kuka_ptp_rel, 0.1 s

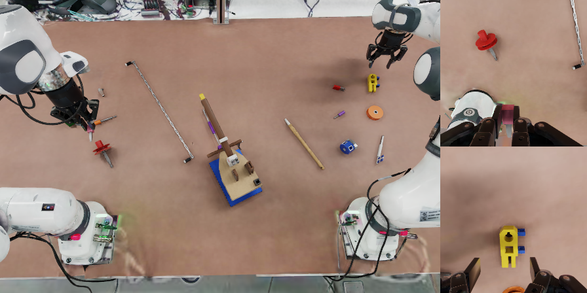R joints -3 39 -11 -88 -1 112 1, 620 -675 95, -28 -9 -96, -17 -98 14, 63. L joints -2 -42 -13 -147 -14 92 -18, 247 414 330, -26 -5 -96, 18 -98 0, 15. Camera -85 18 1042, 34 0 -94, -1 -100 -1

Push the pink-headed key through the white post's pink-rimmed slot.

R: GRIP(62.9)
L: PTP_REL {A1 -0.91, A2 1.08, A3 -1.56, A4 0.93, A5 -0.59, A6 0.31, A7 -0.27}
L: GRIP(0.0)
